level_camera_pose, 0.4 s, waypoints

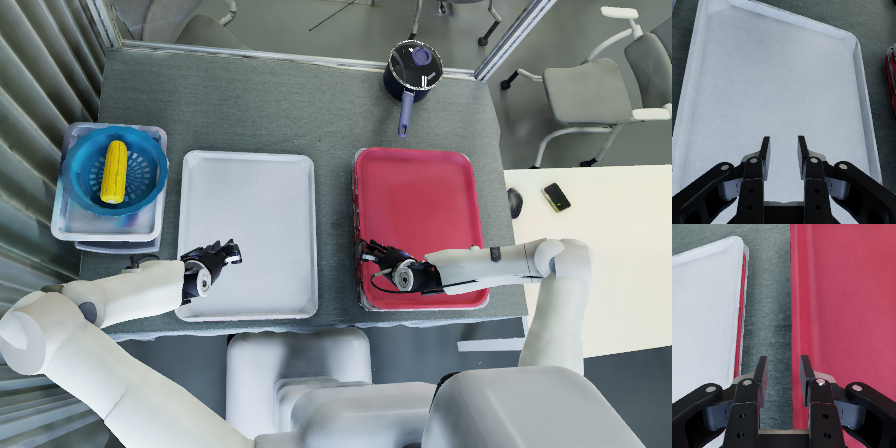R 279 1009 263, -30 77 56, 94 34 4, 29. L -64 1012 244, 26 77 58, 94 -35 4, 30. Camera 1140, 19 94 29, 98 -19 0
R570752316470577556594534504029 L484753311526577558594465504030

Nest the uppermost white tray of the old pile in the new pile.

R546756314469577556594534504030 L460756310525577558594466505030
